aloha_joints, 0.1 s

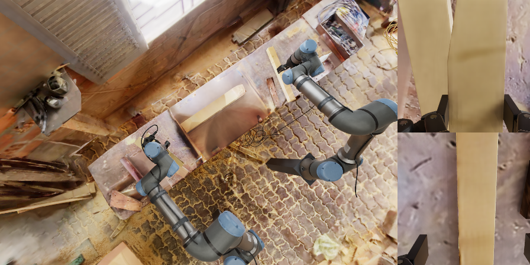R joints -107 -124 -83 -63 90 185, 618 -714 78, 0 0 -100, 38 92 0, 88. L joints -89 -130 -64 -76 90 -7, 757 265 137, 1 0 -100, 12 -99 0, 51. Camera 588 119 1370, 8 -8 -99, -67 -74 0
[-1.551, -2.271, -1.115, -1.319, 1.577, -0.119, 0.58, -1.873, -2.167, -1.456, -1.093, 1.572, 3.221, 1.00]

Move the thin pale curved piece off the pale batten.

[-1.656, -2.383, -1.161, -1.168, 1.577, -0.212, 0.13, -1.873, -2.167, -1.456, -1.093, 1.572, 3.221, 1.00]
